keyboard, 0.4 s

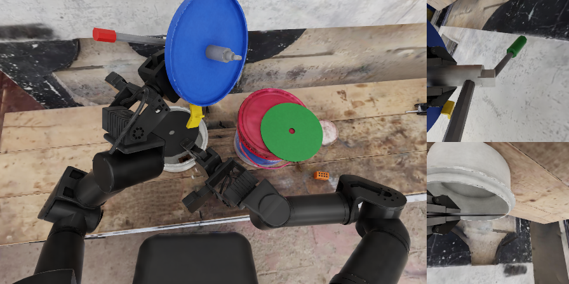R -36 740 248, -66 34 67, -24 -94 24, 5. L -17 448 363, 58 -4 81, -40 -88 24, 30. Camera 865, 5 94 33, 100 -5 0

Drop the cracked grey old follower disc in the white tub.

R> d1 s1 z23 L> x30
